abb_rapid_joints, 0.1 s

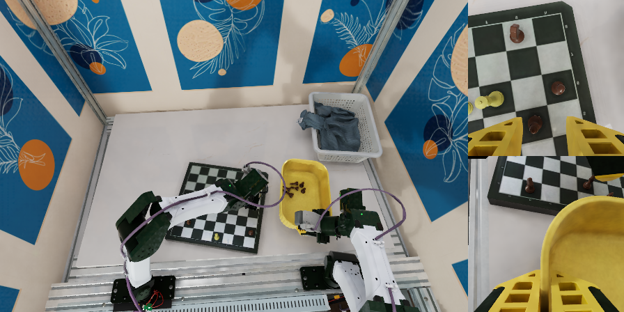R joints -10 45 28 -62 -47 -93, 142 -209 103, 26 70 -67, 96 -15 22, 5. L joints -58 108 76 -30 -16 -31, 275 -54 79, 46 -24 -85, -41 -91 4, 30. Camera -138 4 954, 55 -1 -83, -5 -100 -2
T_ROB_R: MoveAbsJ [-10.2,45.2,28.0,-62.2,-47.3,-93.3], vmax, fine, tool0;
T_ROB_R: g_MoveTo 5.1;
T_ROB_L: MoveAbsJ [-58.2,108.1,75.7,-29.7,-15.9,-30.6], vmax, fine, tool0;
T_ROB_L: g_MoveTo 29.6;

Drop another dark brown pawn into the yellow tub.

T_ROB_R: g_MoveTo 0.0;
T_ROB_L: MoveAbsJ [-57.6,106.1,73.7,-28.0,-17.0,-31.7], vmax, fine, tool0;
T_ROB_L: g_MoveTo 29.9;
